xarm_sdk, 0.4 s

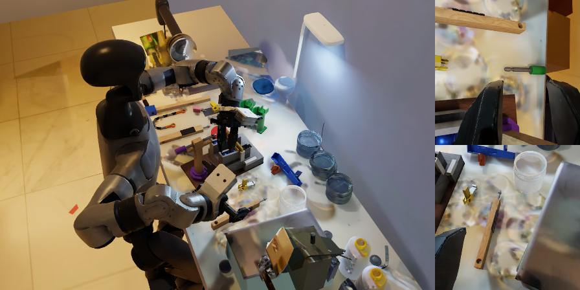R 171 -269 234, 72 34 -60, 41 -91 -2, 81. L 235 -60 157, -35 -65 -67, -85 -8 52, 27. Camera -43 -771 1028, 22 63 -75, 94 -33 0
right.set_servo_cartesian([171.1, -268.6, 233.5, -177.8, -53.1, 22.3])
right.set_gripper_position(850)
left.set_servo_cartesian([234.6, -59.8, 157.0, 142.3, -31.9, -62.5])
left.set_gripper_position(284)

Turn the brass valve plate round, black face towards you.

right.set_servo_cartesian([171.1, -268.5, 233.5, -177.8, -53.0, 22.3])
left.set_servo_cartesian([246.0, -44.1, 147.2, 157.6, -19.5, -74.3])
left.set_gripper_position(277)
